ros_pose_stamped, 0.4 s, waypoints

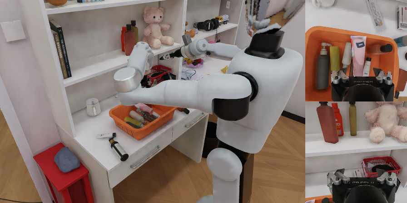R 613 -304 352, 87 -18 -45, -21 -98 -2, 89. L 580 -50 194, 16 -20 -97, 3 -98 21, 75. Camera -159 778 835, 54 -66 -53, -78 -63 0
right_pose: {position: {x: 0.6133, y: -0.3037, z: 0.3517}, orientation: {x: 0.847, y: -0.097, z: 0.521, w: 0.045}}
right_gripper: {position: 0.0894}
left_pose: {position: {x: 0.5805, y: -0.0497, z: 0.1936}, orientation: {x: 0.991, y: 0.022, z: 0.081, w: 0.103}}
left_gripper: {position: 0.0754}

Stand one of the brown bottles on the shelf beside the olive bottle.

right_pose: {position: {x: 0.5229, y: -0.3088, z: 0.2219}, orientation: {x: 0.927, y: -0.138, z: 0.346, w: 0.039}}
right_gripper: {position: 0.0901}
left_pose: {position: {x: 0.5806, y: -0.0496, z: 0.1935}, orientation: {x: 0.991, y: 0.022, z: 0.081, w: 0.103}}
left_gripper: {position: 0.0738}
